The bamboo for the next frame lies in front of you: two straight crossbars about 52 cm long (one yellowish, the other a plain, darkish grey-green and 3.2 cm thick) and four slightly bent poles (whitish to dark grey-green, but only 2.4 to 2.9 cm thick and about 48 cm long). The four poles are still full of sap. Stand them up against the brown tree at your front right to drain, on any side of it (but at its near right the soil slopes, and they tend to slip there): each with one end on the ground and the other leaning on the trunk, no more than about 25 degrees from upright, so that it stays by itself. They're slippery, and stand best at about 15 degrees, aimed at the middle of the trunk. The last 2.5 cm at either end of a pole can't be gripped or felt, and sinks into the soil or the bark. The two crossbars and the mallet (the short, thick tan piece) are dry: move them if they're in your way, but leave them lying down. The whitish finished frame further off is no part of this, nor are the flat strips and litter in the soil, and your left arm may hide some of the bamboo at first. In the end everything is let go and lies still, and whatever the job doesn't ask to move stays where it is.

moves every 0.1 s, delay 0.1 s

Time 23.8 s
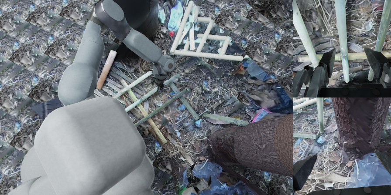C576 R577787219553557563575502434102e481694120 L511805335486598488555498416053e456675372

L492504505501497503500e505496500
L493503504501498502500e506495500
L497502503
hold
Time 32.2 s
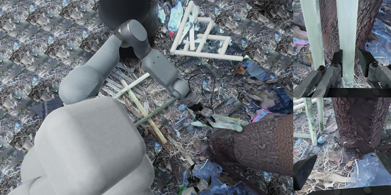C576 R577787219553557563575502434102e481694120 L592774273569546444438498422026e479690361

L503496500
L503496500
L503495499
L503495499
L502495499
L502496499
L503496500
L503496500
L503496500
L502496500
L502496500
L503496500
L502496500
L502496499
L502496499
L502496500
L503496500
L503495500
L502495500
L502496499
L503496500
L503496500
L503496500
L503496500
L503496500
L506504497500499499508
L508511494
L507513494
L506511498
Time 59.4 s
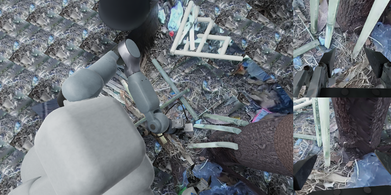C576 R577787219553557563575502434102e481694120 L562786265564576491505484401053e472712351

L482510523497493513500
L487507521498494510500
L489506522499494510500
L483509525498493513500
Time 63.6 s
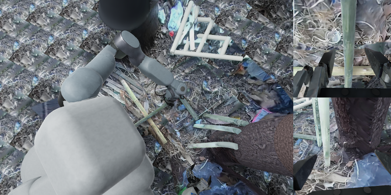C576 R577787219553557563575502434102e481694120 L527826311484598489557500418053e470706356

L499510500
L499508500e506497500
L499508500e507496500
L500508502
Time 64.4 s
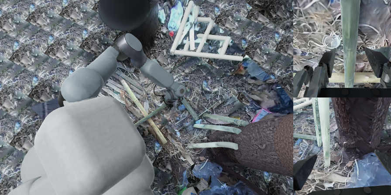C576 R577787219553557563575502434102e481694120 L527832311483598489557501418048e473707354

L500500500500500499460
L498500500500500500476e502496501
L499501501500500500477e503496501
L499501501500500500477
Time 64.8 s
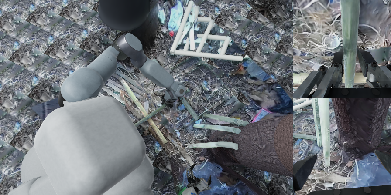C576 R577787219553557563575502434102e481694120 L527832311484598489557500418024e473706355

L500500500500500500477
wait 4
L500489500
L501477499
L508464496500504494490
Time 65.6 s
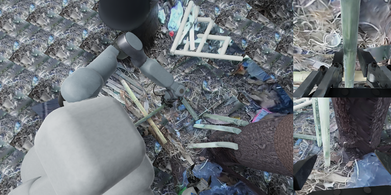C576 R577787219553557563575502434102e481694120 L526830311483598489557501418024e473705356

L513457493499508487490
L513456488499511484490
L513458485499511484490
L516460481499512484490
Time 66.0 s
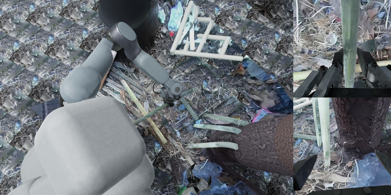C576 R577787219553557563575502434102e481694120 L531815309499600491546493412024e466697363

L517461482499512484490
L518462481499511484490
L518462482499511484490
L519463481499511484490
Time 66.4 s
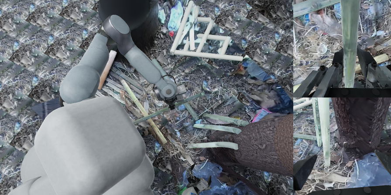C576 R577787219553557563575502434102e481694120 L538800303520598490529484405024e460692367

L520464481499511484490
L521465480499511484490
L521466481499511484490
L522468480499511484490
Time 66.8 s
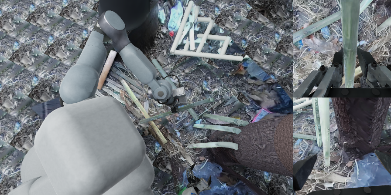C576 R577787219553557563575502434102e481694120 L546787296539591484509479403024e457689369

L522470479499511484490
L524472478500511484490
L524473478500511484490
L525476476499511485490
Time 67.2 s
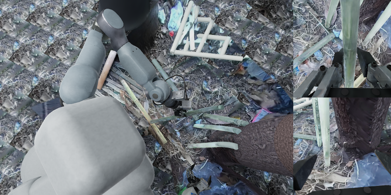C576 R577787219553557563575502434102e481694120 L556776288556580477488480403024e456688369

L524479476499510486490
L518487485500506490490e503507497
L518489486500506490490e503510496
L523488480499509487490
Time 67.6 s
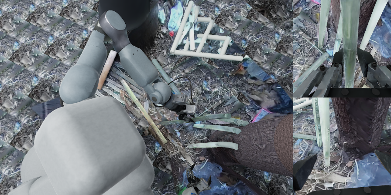C576 R577787219553557563575502434102e481694120 L564769280565569469472484405024e458689368

L520489484499506490490
L520495486500506491490
L525495480500509488490
L520497484500506491490
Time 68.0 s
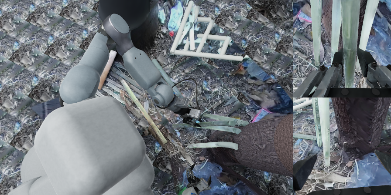C576 R577787219553557563575502434102e481694120 L573765272572558461459489409024e462692366

L518506489500504493490e509514491
L519510487500505492490e510517489
L519511488499504493490
L515507493500503495490
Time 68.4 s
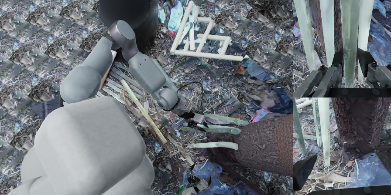C576 R577787219553557563575502434102e481694120 L581767266574549455451494413024e467697363

L510508496
L508508497
L505508496
L504506497
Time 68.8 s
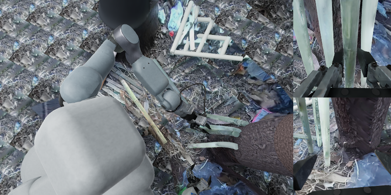C576 R577787219553557563575502434102e481694120 L584771265575548454450495414024e471699360

L504504497
L505504497
L505504497
L504504498
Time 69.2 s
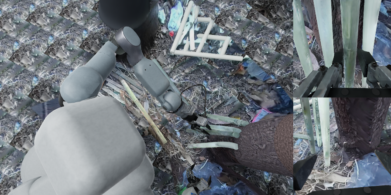C576 R577787219553557563575502434102e481694120 L586774264575548454450495414024e472701359

L503501498
L501499499
L501497498
L501497499
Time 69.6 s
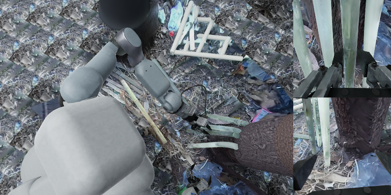C576 R577787219553557563575502434102e481694120 L587775264575548454450495414024e473702358

L501497499
L501497499
L501497499
L501497499
L501497499
L501498499
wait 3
L503508497499500500508
L506515495
L505517497
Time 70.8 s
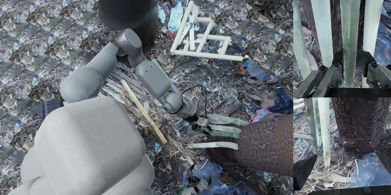C576 R577787219553557563575502434102e481694120 L588776262575546453449495414024e473703357

L504515499
L503513499
L502509499
L501508500
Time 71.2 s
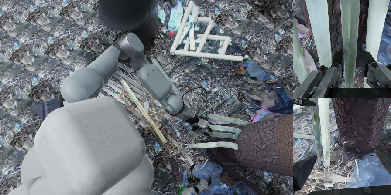C576 R577787219553557563575502434102e481694120 L589781261575547453449495414024e475705354

L500508500
L499506500
L499506500
L500506500
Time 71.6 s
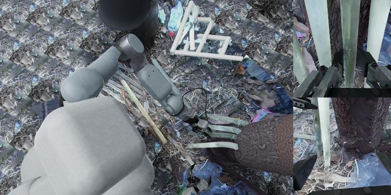C576 R577787219553557563575502434102e481694120 L590783261575547453449495414024e476706354

L500508500
L500508500e497506497
L499506500e497506498
L498506501
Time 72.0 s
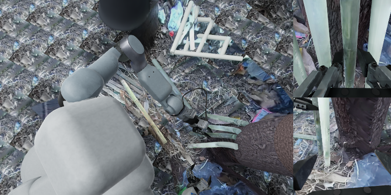C576 R577787219553557563575502434102e481694120 L590784261575546453449495414024e476708353

L497506501
L497506501
L497506501
L497506502
L497506501
L497506501
L497506501501500501514
L497505502
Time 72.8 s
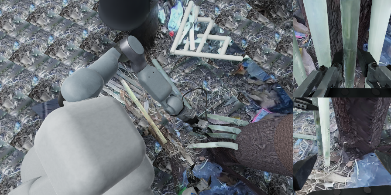C576 R577787219553557563575502434102e481694120 L590784261575546453449495414025e475708353

L498505502
L498504502501500501495
L498504501501500500504
L497503500
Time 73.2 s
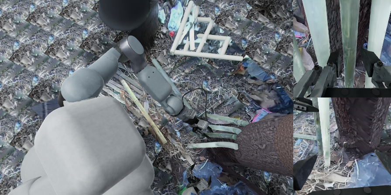C576 R577787219553557563575502434102e481694120 L590784261575546453449495414035e475708353

L497504500
L497504500
L498504501
L498504501
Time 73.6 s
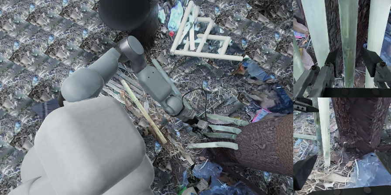C576 R577787219553557563575502434102e481694120 L590784261576546453449496414040e475708353

L498504501
L498503501
L499502501
hold
hold
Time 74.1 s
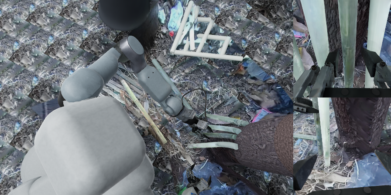C576 R577787219553557563575502434102e481694120 L590785261575546453449496414040e474708353

hold
L484490510
L470480520
L463469524500500500514
L463461519499500500514
L463457518499501500509e454477523
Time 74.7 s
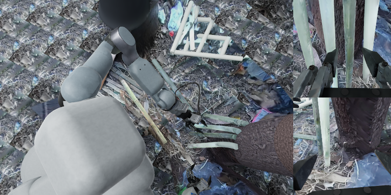C576 R577787219553557563575502434102e481694120 L578777269575547454450496413048e464702361

L462458520e451476520
L479472511
L494488500
L500496497
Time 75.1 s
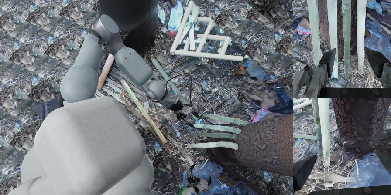C576 R577787219553557563575502434102e481694120 L567765275575547453450495414053e449694368

L501498499
L501498499
hold
hold
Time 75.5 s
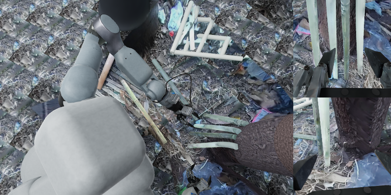C576 R577787219553557563575502434102e481694120 L567765275575547453449495414053e449694368

hold
hold
hold
hold
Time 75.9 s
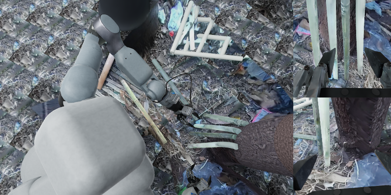C576 R577787219553557563575502434102e481694120 L567765275575547453449495414053e449694368

hold
hold
hold
hold
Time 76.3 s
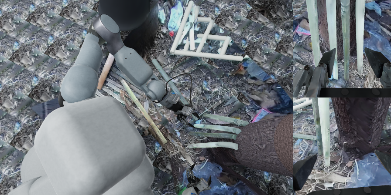C576 R577787219553557563575502434102e481694120 L567765275575547453449495414053e450694368

done
